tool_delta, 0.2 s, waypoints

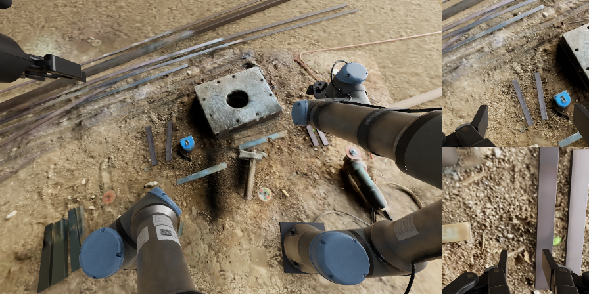R 391 742 410, 1 100 0, 98 -1 21, 37. L -351 323 299, 1 87 49, 100 1 -3, 87. Camera 820, -1 93 37, 100 1 0

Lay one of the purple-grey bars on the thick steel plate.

R511508500500500500496
